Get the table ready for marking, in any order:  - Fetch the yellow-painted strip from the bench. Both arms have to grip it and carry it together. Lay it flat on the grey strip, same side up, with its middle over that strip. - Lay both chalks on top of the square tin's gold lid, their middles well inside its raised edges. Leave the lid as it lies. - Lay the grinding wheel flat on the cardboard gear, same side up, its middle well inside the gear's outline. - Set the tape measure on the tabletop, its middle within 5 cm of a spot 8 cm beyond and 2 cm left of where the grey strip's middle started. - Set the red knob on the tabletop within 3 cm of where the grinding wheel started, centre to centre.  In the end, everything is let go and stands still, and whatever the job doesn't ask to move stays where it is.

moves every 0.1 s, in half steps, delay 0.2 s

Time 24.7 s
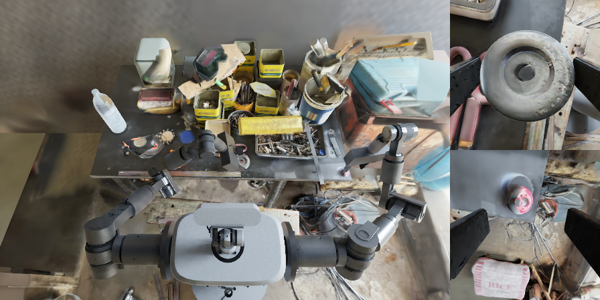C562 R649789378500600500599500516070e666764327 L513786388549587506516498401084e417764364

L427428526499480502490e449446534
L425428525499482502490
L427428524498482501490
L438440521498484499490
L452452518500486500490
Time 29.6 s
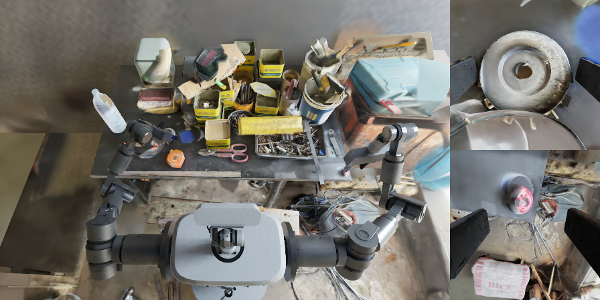C562 R649789378500600500599500516070e666764327 L414800440525587542586500449096e361774350

L495422441490526491484
L494422436490530491487
L494422436490530491483
L494424436490528491486
L496434447491522494487
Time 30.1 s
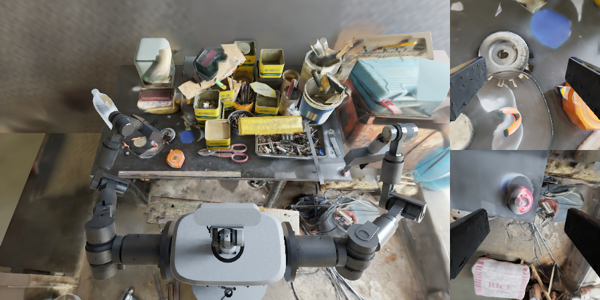C562 R649789378500600500599500516070e666764327 L414783426539588528573490432072e355765354

L497448458493518494490
L498472477497510497495
L500492494
hold
hold
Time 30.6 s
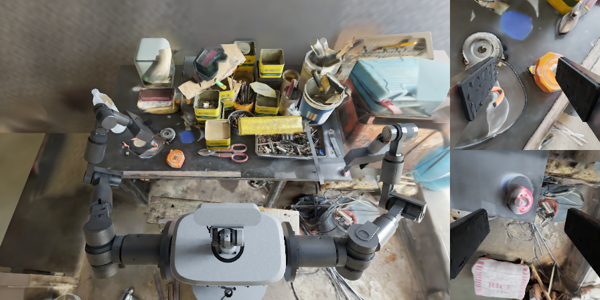C562 R649789378500600500599500516070e666764327 L413769416547587517560482422056e350757356

hold
L500514485494500500500e489500493
L502552438481502503500e461504475
L501598372461502508500e428504452
L494632306439500512500e407500431
L483638247424496515500e397490420
L472616213414492518500e401482415
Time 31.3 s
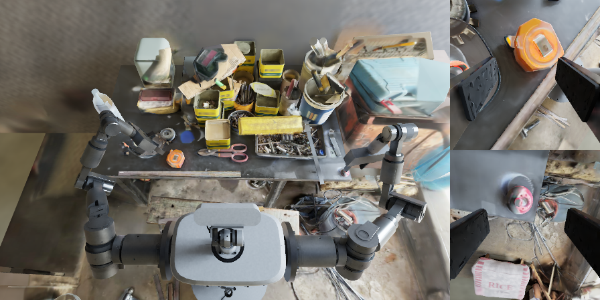C562 R649789378500600500599500516070e666764327 L413784397543590497561468428056e341756349

L462576212414490520500e417474424
L463534260426490519500e438474440
L476508351453492514500e464480463
L490500444482496505500e485492486
L499500489
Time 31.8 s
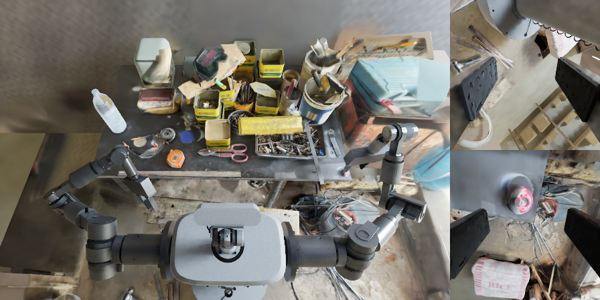C562 R649789378500600500599500516070e666764327 L406804328532572438574440469056e320752332

hold
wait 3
L501506502502500499500e501502498
L508526510505500495500e498508491
L513556520513498491500e496516482
L515582529520496489500e491522471
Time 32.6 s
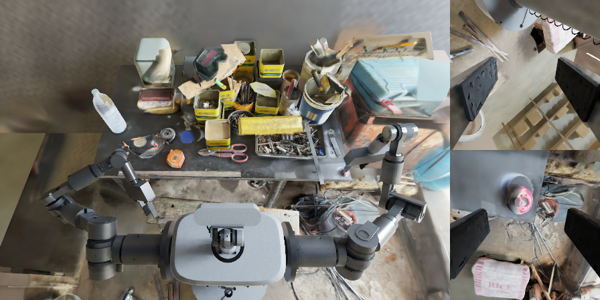C562 R649789378500600500599500516070e666764327 L407806328533572439573439468056e319752329

L511604536528498487500e489524464
L506620539535502487500e489528458
L500630539541506486500e488530451
L490636537545512487500e487528447
L480634530548520490500e488526445
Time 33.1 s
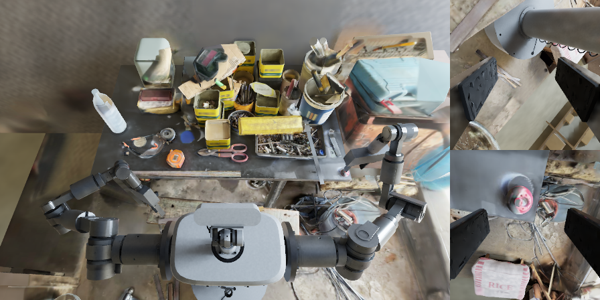C562 R649789378500600500599500516070e666764327 L410830337542580458566441453056e317757321

L476626520550526493500e488524443
L475612508550530493500e488518443
L478596496549536495500e488514445
L483580487547538496500e489510447
L489564478543538495500e490508452
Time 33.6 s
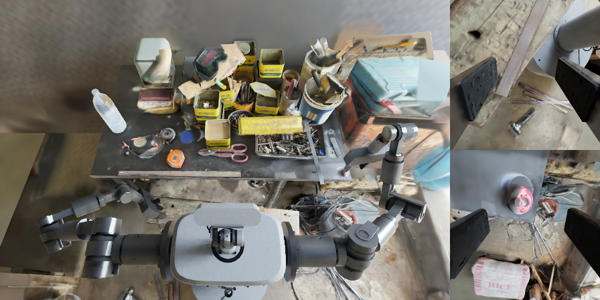C562 R649789378500600500599500516070e666764327 L405862344545589488545466418056e313763307

L495548474536536495500e491504458
L498534470528530497500e494502467
L502522476521524497500e496500478
L502512484513514497500e497500487
L500504492504504499500e500500494
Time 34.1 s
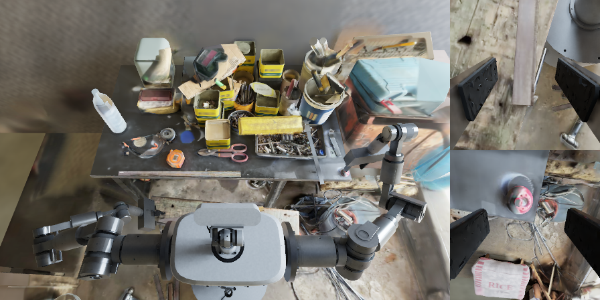C562 R649789378500600500599500516070e666764327 L403876339547588504515496401056e311765297

hold
hold
hold
hold
R497512503
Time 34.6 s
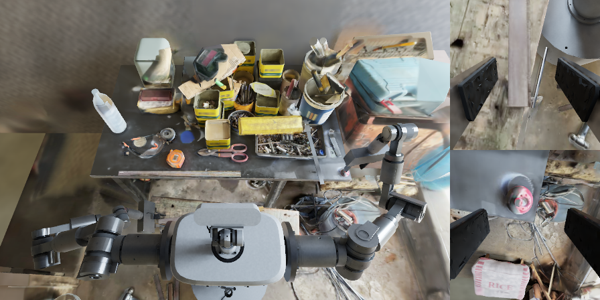C562 R649789378500600500599500516070e665764327 L404877337548588505511500401056e311764295

R495522505
R495516503
R495516503
R493524504
R494518500
R496516501e506500493
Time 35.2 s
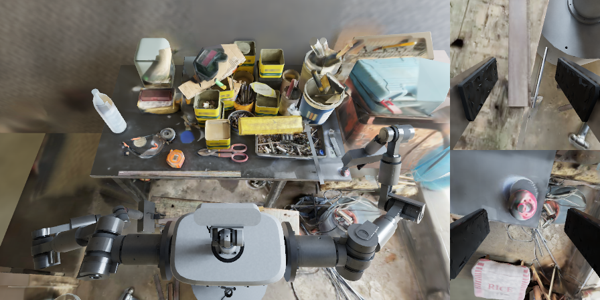C562 R648793379500600500599500517070e665766326 L403877337548588505511500401056e311764295

R493522504e506502491
R495518503
R498518501
R498524501
R498518499
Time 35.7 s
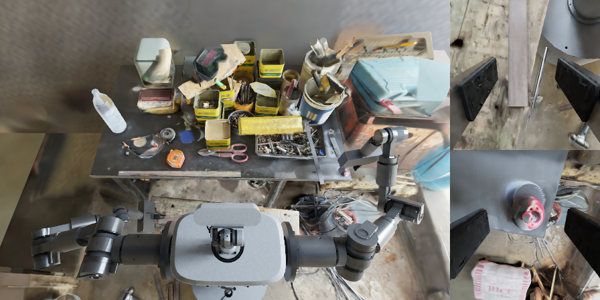C562 R646798380500600500599500517070e665767325 L403877337548588505511500401056e311764295

R498518499
R500524500
R500518500
R500512500
R500514500
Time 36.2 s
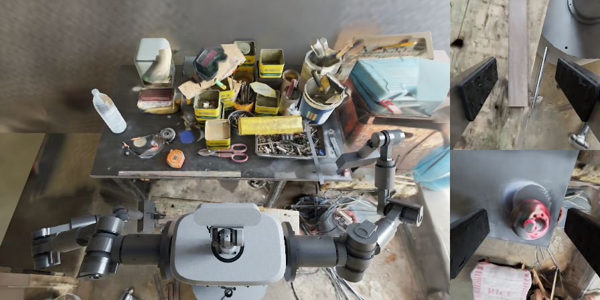C562 R645803380499600500599501517070e665770322 L403877337548588505511500401056e311764295

R501510498
R501504498
R500502500500500500460
R500502500500500500460
R500500500500500500460
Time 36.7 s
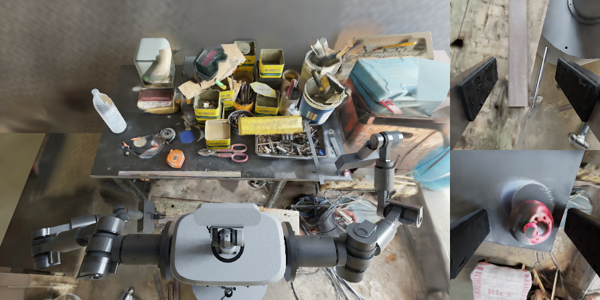C562 R645805380499600500599501517052e665771321 L403877337548588505511500401056e311764295

R500500500500500500460
R500500500500500500461
R500500500500500500461
R493482502
R486464505
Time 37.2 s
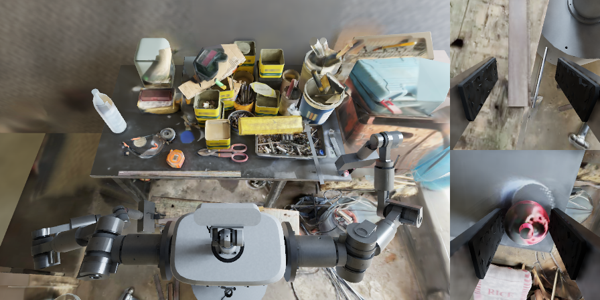C562 R645805380499600500599501517041e664770322 L403877337548588505511500401056e311764295

R459450514
R437442520
R426438521
R426438521
R437448520e465468561
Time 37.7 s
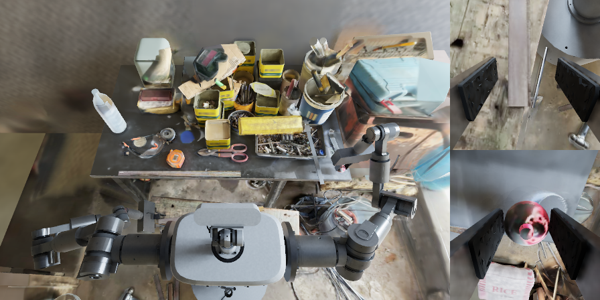C562 R636795383499600500599501516041e659767331 L403877337548588505511500401056e311764295

R448456515e472470548
R473476507
R493492504
hold
hold
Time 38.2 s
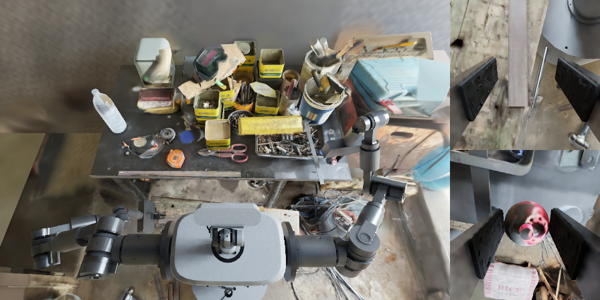C562 R624784387500600501599500517041e650762344 L403877337548588505511500401056e311764295

hold
R476506506498492499490e485502510
R408514517498476499490e444508537
R332522523499458502490e396514561
R282524518499444502490e361514570
R274520501500440500490e350508565
R305512487502448499490e365502546
